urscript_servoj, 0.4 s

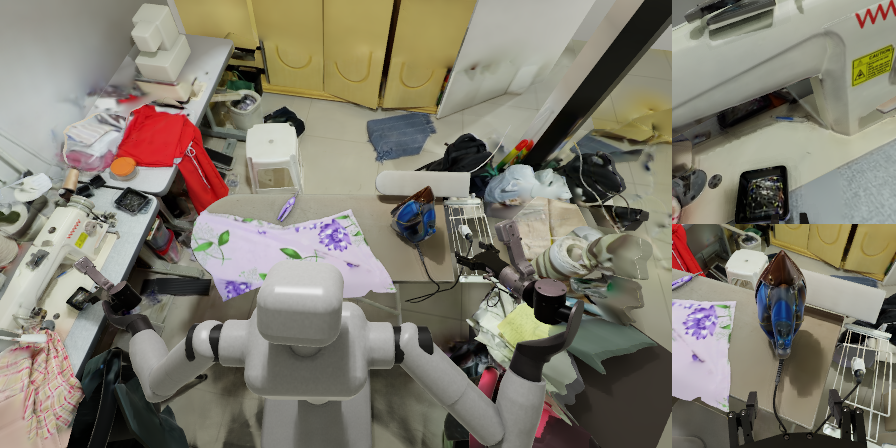R joints -67 46 106 -122 51 60 68, 257 -432 440, 73 32 -60, 39 -92 0, 71. L joints 17 38 -33 -72 -46 28 31, 246 803 59, 24 79 -56, 86 -44 -25, 21. Camera -147 -47 1327, 48 -1 -88, 1 -100 2
servoj([-1.1685, 0.8010, 1.8458, -2.1361, 0.8849, 1.0444, 1.1953]) # right
rq_move(0) # right
servoj([0.3002, 0.6610, -0.5833, -1.2497, -0.8006, 0.4849, 0.5394]) # left
rq_move(180) # left

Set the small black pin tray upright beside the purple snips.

servoj([0.2005, 0.7162, -0.5168, -1.0624, -0.7746, 0.4162, 0.4649]) # left
rq_move(181) # left
